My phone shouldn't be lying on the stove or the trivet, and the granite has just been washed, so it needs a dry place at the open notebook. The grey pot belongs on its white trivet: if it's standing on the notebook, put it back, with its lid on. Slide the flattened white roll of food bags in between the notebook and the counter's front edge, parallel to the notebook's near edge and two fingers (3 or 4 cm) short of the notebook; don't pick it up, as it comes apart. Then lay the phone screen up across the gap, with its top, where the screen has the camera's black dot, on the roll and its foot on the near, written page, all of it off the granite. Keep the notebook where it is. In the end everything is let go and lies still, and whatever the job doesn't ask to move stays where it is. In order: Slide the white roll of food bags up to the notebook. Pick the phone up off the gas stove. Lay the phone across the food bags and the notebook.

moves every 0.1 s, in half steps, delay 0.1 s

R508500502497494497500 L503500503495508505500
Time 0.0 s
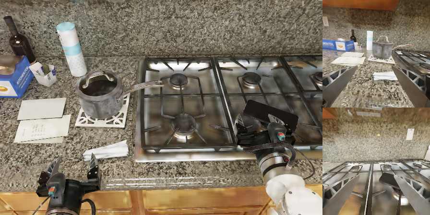C546 R566634367499512599600501501087e578653221 L443645339493513599599493508086e452650189

R515500506493488496500 L506502508489516512500
R530498511488478491500 L508496512481526520494
R538498513484470488500 L513498515476534523494
R550498514485470486500 L510492519478536526492
R546500515484470488500 L508498518475536527495
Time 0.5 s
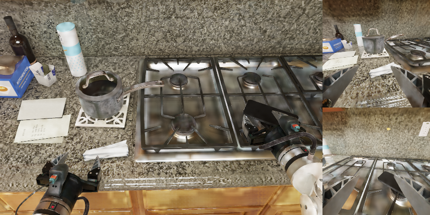C546 R570635368481522596598495520087e592649227 L447647341512529595599507485080e437646196

R546502515482472488500 L508498518475534527493
R548502515482472488500 L510498519475536527495
R548504515482470488500e598416545 L512502519473536527493
R550506515482470490500e592406546 L508502520473536527495
R548508515480470489500 L510504519474536525493e434406592
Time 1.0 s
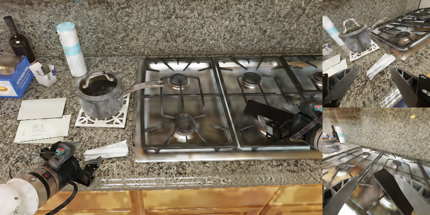C546 R580635371458539582587491549087e616633239 L450647345532555577584522450069e413631215

R548510515480472487500 L506504518473534527495e454410594
R545510517482472488500 L508506518473534527493
R544512516482472490500 L510504519473536527495
R544514516482472490500 L510504521473536527493
R535516516484476490500 L508504520474536525495
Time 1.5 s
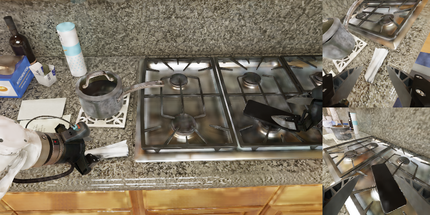C546 R589637375442556559568492573087e629609254 L454649348537579548556522420059e405612239

R534514512487488493500 L501502513486520515500
R527516514487484493500 L499504512486518515495
R522520521488476491500 L506512512477528521495
R513524525487478493500 L511514517474534525491e553428592
R512516527489484495500 L500520516476532525493e561428584
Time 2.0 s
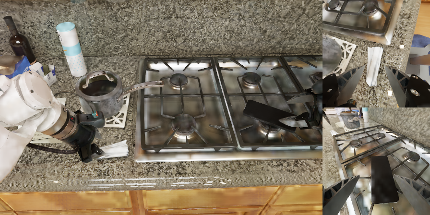C546 R594642378437567539551497586087e624602273 L458651351531592523529513405050e413600260

R512514517493490496500 L493528511478528524491
R506508512496494499500 L494532509481522520494
R507506504 L493526505487514513495
Re504484501 L495516503492508508500
Re507486495 L493506503497502505500
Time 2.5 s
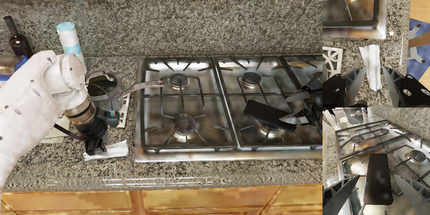C546 R596645381436570531544500590087e615600286 L458658353519598502507501400038e426589275

R506502499
hold
hold
hold
hold
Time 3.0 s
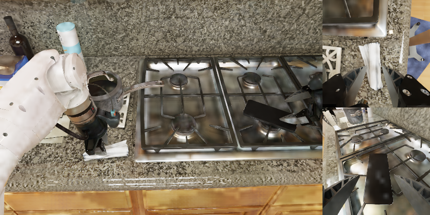C546 R596645381436570531544500590087e616598285 L458658353517599501506500400038e428588276

hold
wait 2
L500506500
L500512500500496498500
L502512500
L500512498e497484497
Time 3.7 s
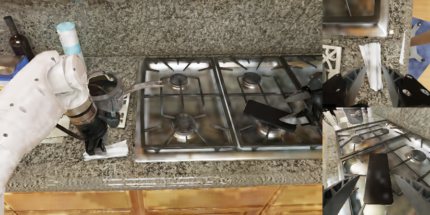C546 R596645381436570531544500590087e616598285 L458659353517598501508500400038e428588276

L502512498500498500500e496480499
L490512500
L498512500
L500512500
L500512498e500486500
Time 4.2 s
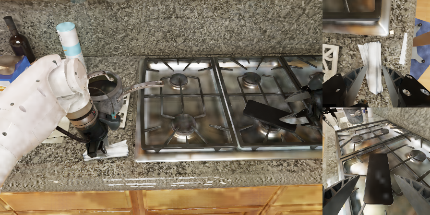C546 R596645381436570531544500590087e616598285 L458662353517598502509500400038e427586275

L500510498e500482500
L494508501
L500508500
L502506500
L502504498
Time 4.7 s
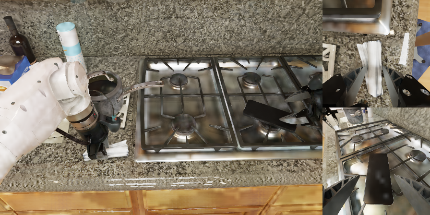C546 R596645381436570531544500590087e616598285 L458664353517598502509500400038e427585275

L502504498
L500504498
L500504498
L500500500
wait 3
L500500500500500500491
L500500500500500500491
L500500500500500500494
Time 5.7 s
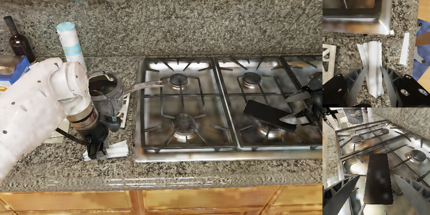C546 R596645381436570531544500590087e616598285 L458664353517598502509500400033e427585275

hold
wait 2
L471498491
L442496485500502502500
L424496483499502504500
L430494484
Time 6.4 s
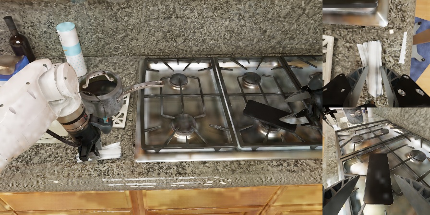C546 R596645381436570531544500590087e616598285 L451663351517599501508500400030e424584273

L428494484502502502500
L428496484502504502500e476478478
L432500484e482478481
L425500487501502504500
L423498487
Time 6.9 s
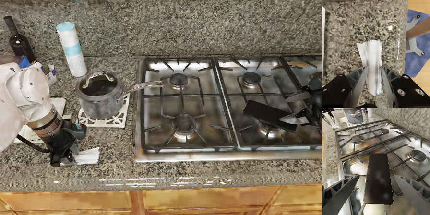C546 R596645381436570531544500590087e616598285 L434663347516599501504500400030e418582268

L425498485500502502500
L423498487
L431500488
L455500492
L463498494500500502500e502486500
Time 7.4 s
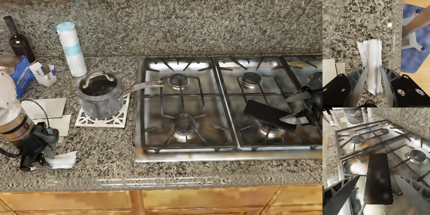C546 R596645381436570531544500590087e616598285 L417663344515599501503500400030e416582265

L463500494e503484503
L454500494
L464496496
L478496497
L484496498
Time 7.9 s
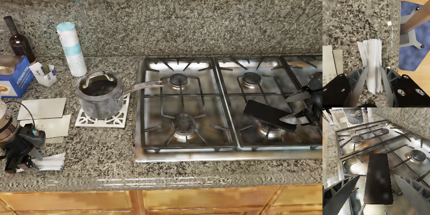C546 R596645381436570531544500590087e616598285 L409663342514599500502500400030e416580266

L486498499
L484500498
L486500499e505488503
L486498499e507486506
L482498498
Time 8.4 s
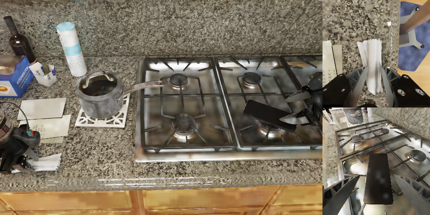C546 R596645381436570531544500590087e616598285 L406663342515599500502500400029e417580266

L488498499
L496496501
L500496502
L500498502
L500500500
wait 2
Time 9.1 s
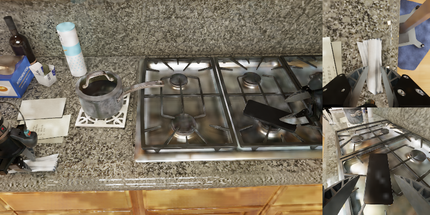C546 R596645381436570531544500590087e616598285 L405663342514599500502500400029e417579266

hold
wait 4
R499516504500502498500 L499500504500496500500
R498528508 L499500504500494500500
R497530505 L501500504500494500500
R495524505 L503500505500494500500
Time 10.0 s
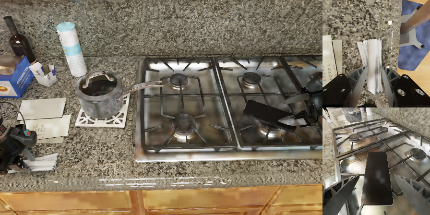C546 R596648382437571532545499589087e616599285 L404663342514599500505500400029e417579267

R497522503498502500500 L503500507500494500500
R496520501 L503500507500494498500
R496514501 L501502504
R494512501e504492499 Le507490506
R494514501e505492497 L504500501e507486506
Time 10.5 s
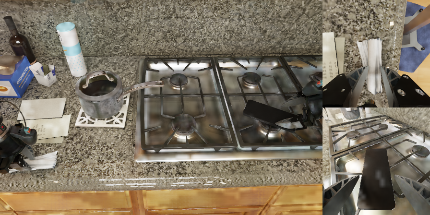C546 R596652383437571533546500589087e615600286 L404663343515599501510500400029e418579267

R500518498 L497500497
R498512500
R498508500 L506500501
R496504501
R496502501500500500460
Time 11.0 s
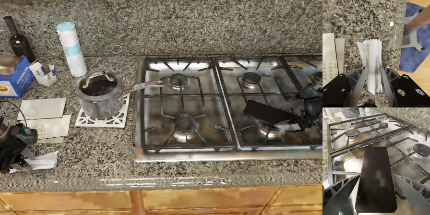C546 R596655383438571533546500589087e615599286 L404663343514599501510500400029e418578268

R496502499500500500460
R496502499500498500460
R498502500500500500460
R498502500500500500460
hold
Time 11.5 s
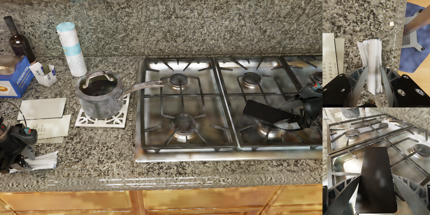C546 R595655383438571533546500589078e615599286 L404663343514599501510500400029e418578268

hold
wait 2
R498492498 L502498502
R499482496
R497456493 L500492500500500500508
R496436491 L496488499500500500508
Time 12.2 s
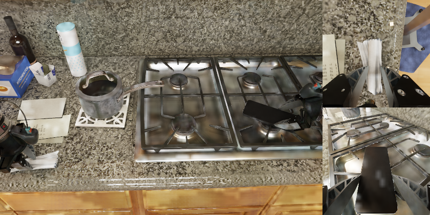C546 R595653382438572532546500589078e616599284 L405663343514599501509500400031e418577267

R478422487513490499490 L503464495502494492507
R461420481521480497490 L510442492504488484500
R434426473539462490490 L521430490508486475505
R413432466555448486490 L533434489511488470500
R401438459561442483490e539468439 L540442485511488468508
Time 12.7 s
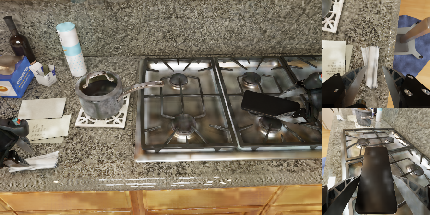C546 R587637377436568534528479594078e624595275 L408652341527596506517501401041e414574262

R399438458563442486490 L550446487512490466506e466480449
R399442456563444486490 L553448485512492464508e470486450
R399444458565444486490 L545452482510492467506
R401444459567444486490 L547452482510490465509
R403444459568446489490 L554446488512492464506
